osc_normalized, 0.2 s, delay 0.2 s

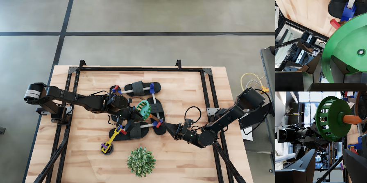R -77 -127 198, 43 90 0, 1 -1 -100, 34. L -38 -6 196, -13 -84 -53, 91 11 -40, 13. Camera -294 14 1054, 43 0 -90, 1 -100 0

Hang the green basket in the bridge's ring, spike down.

[0.000, 0.000, 0.000, 0.000, 0.000, 0.000, 0.09, 0.099, 0.022, -0.062, 0.378, -0.096, -0.018, 1.00]
